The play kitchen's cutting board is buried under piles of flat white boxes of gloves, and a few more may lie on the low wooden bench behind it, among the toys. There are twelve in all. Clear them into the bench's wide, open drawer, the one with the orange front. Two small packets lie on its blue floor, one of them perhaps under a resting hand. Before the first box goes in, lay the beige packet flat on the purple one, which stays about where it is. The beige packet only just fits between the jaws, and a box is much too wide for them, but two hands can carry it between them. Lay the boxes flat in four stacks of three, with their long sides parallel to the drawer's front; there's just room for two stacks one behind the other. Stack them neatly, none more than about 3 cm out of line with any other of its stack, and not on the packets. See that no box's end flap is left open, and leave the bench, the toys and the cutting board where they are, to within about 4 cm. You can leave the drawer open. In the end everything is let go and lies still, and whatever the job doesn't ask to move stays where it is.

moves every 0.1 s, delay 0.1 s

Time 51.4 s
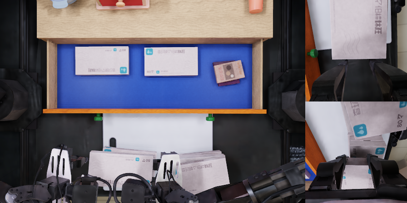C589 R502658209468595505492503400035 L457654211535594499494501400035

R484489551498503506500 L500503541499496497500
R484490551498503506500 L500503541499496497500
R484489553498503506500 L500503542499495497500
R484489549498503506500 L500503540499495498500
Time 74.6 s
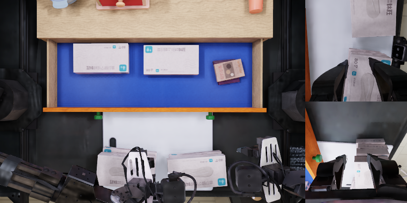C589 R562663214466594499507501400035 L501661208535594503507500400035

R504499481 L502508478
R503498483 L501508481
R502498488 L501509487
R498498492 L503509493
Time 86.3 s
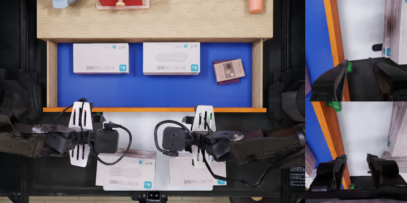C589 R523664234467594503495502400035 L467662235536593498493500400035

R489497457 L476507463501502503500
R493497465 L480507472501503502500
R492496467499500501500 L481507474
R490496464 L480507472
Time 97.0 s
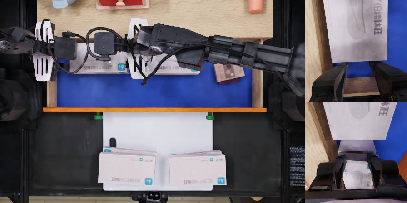C589 R484670288464593502499502400035 L439674286532595499498499400035

R501515498499501499500 L502505497499500498500
R507518502499502497500 L497506498498499500500
R511513501499501497500 L491503497498500501500
R515509500 L487500496
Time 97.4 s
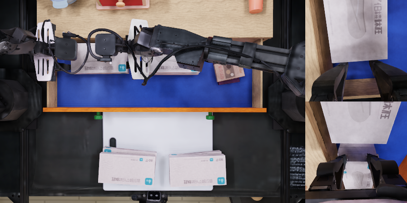C589 R484672288464593502499502400035 L439675286533594499498499400035

R512493500499500499500 L492486497500501500500
R505476500500498500500 L499474499501503499500
R508477485 L504476486
R510483471 L506481474
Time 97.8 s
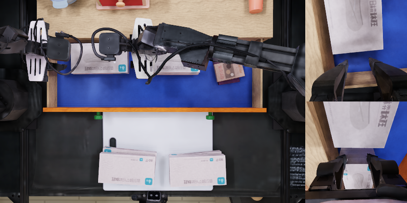C589 R487670288466594502500502400035 L436670286532595499496501400035

R511488464500499499500 L506487467
R512495457 L507492464
R514500456 L507496462
R515501455499500499500 L507499458499500501500
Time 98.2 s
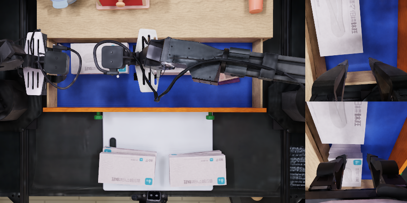C589 R490665278466594502500502400035 L439665276534594500496501400035

R511502468 L504501472
R511503468 L503502471
R513503465500501499500 L504501468499498500500
R514503457500501499500 L506501459
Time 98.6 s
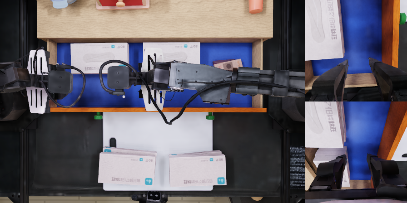C589 R494664267466594502499502400035 L441664265534594501499501400035

R511504465 L504502471
R511505467 L504502472
R513506466 L505502469
R515505459 L507502461
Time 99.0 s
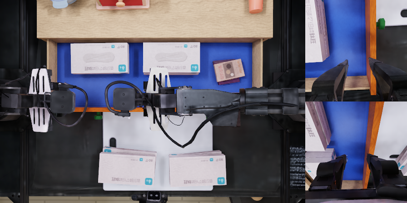C589 R496663256466594503498502400035 L442664256534594500500500400035

R513505465 L507500471
R513506467500499499500 L507500471
R514507465 L508500468
R516508458 L508501460
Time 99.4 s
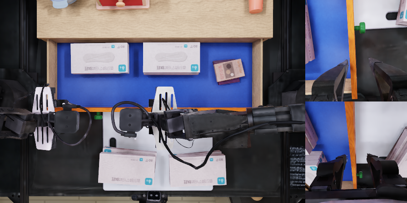C589 R500663245465594503498502400035 L444664245534594500500500400035

R513507466 L506500470
R513508467500499499500 L506502471
R514509467 L508502468
R516509460 L508503460500502500500
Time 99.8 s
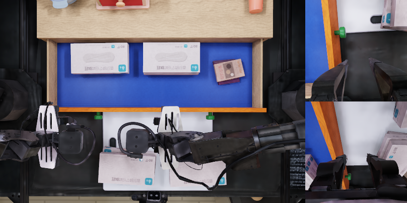C589 R503664232465594502496501400035 L446665232534594500499501400035

R514509467 L506502470
R514510468 L506503470
R515512467501501498500 L508503467
R517513461 L507504461500502500500
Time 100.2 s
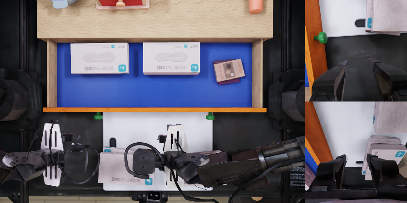C589 R506664221464593502496500400035 L448666221534594500499501400035

R515514468501498497500 L505502470
R512515474501498497500 L505502475
R510516477502500497500 L505501477
R508515477 L505501477
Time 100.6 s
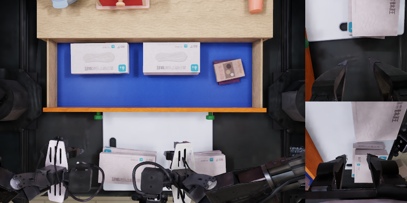C589 R510665211464593501496500400035 L450668212534594500497501400035

R508514478 L503501480
R507512482 L503501484
R505511487 L502500488
R501512492 L504499491
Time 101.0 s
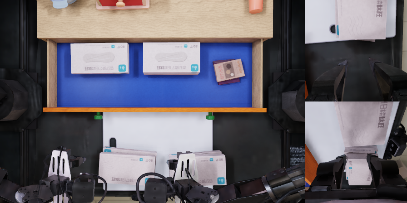C589 R512666205465593502496500400035 L451669206533594500497501400035

R497513495 L506500495
R495513497 L508500497
R494513498 L509500497
R493513499 L510500499
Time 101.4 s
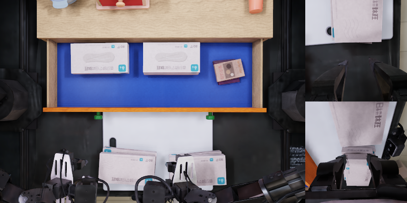C589 R512667203465594502496501400035 L452669204533594500496501400035

R496513499 L508500500
R497511501 L505499499
R499511501 L503498499
R499510500 L503497499
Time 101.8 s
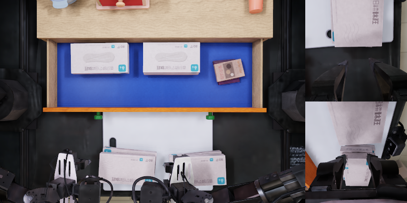C589 R510667203465593502496501400035 L454670204534594500497501400035

R500510500 L502497500
R500510501 L502498500
R500508501 L501498500
R500505501 L502498500
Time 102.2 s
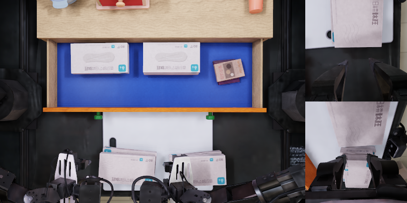C589 R510669203465594503496501400035 L455670204534594500496501400035

R500502500 L501499500
L500499500
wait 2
R494507499499501500500 L500509502501501500500
R488514497 L500519504501502501500
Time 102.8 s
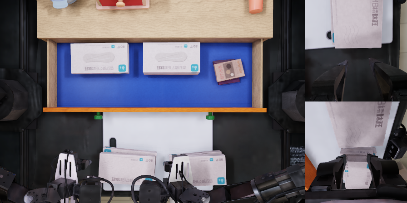C589 R510670203466594503496502400035 L455670204534594499496501400035

R487517497500501501500 L501523505
R489517498 L502524506
R492511499499501501500 L504515503501501500500
R495506499 L506508500
